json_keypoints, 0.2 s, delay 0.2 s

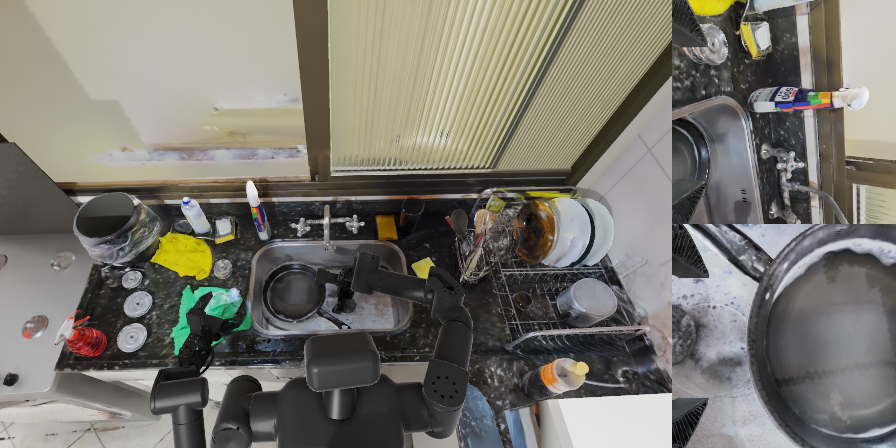R 451 -8 47, 5 28 -96, 98 -17 0, 100. L 370 331 316, 91 -27 -30, -28 -96 1, 108. Camera -93 9 1408, 55 -2 -84, -4 -100 0
{"right": {"points": [445.1, -42.2, 162.0, 392.3, 2.3, 46.9, 510.7, -18.7, 47.3]}, "left": {"points": [260.2, 363.1, 352.0, 351.8, 269.2, 316.0, 387.8, 392.0, 315.0]}}

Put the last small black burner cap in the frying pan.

{"right": {"points": [436.7, -60.0, 142.3, 382.6, -25.0, 24.8, 500.7, -43.6, 25.7]}}
